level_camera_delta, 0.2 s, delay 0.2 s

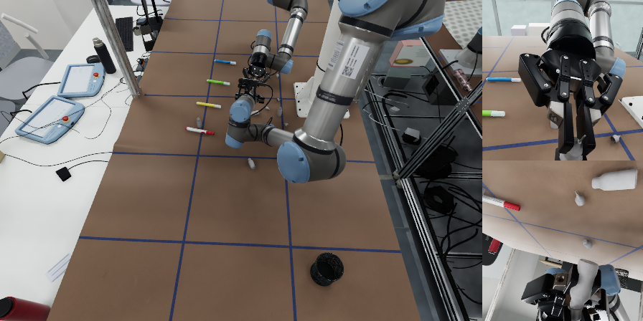R 54 825 989, -20 25 -95, 96 24 -14, 15. L 52 867 988, 19 48 85, 98 0 -22, 20. Camera 1006, 0 82 57, 100 0 0

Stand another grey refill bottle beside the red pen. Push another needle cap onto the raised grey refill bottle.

R498505501495508475485 L500500500500500500480
